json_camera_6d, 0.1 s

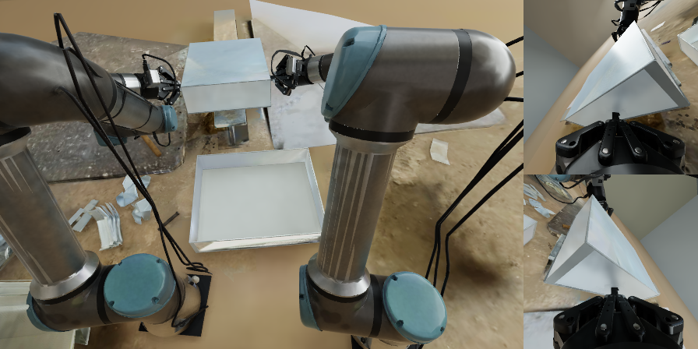R 33 -329 921, -70 -12 70, 5 -99 -12, 0. L -264 -299 915, 62 -25 74, 23 96 12, 0. Camera 766, -3 -58 -81
{"right": {"position": [0.033, -0.329, 0.921], "rotation": [-0.708, 0.049, -0.704, 0.051, -0.991, -0.120], "gripper": 0.000}, "left": {"position": [-0.264, -0.299, 0.915], "rotation": [0.746, -0.095, -0.659, 0.233, 0.965, 0.124], "gripper": 0.000}}

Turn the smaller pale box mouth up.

{"right": {"position": [0.029, -0.331, 0.872], "rotation": [-0.706, 0.061, -0.705, 0.048, -0.990, -0.134], "gripper": 0.000}, "left": {"position": [-0.260, -0.302, 0.865], "rotation": [0.744, -0.086, -0.662, 0.232, 0.963, 0.136], "gripper": 0.000}}
